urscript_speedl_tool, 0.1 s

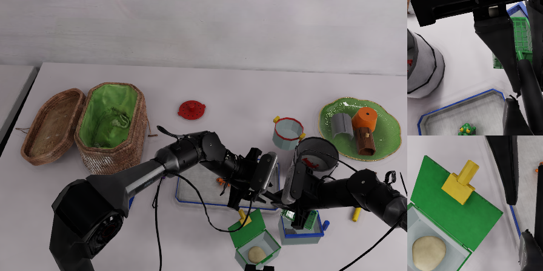R 174 817 453, -64 71 29, 30 -12 95, 14. L 137 789 459, 65 76 -2, -40 33 -86, 34. Camera 957, 0 78 62, 100 0 0

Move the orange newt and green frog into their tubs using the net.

speedl(in_tool([0.000, 0.000, 0.000, 0.00, 0.00, 0.00]), a=5) # right
rq_move(255) # right
speedl(in_tool([-0.001, 0.002, 0.010, 0.00, 0.00, 0.00]), a=5) # left
rq_move(169) # left
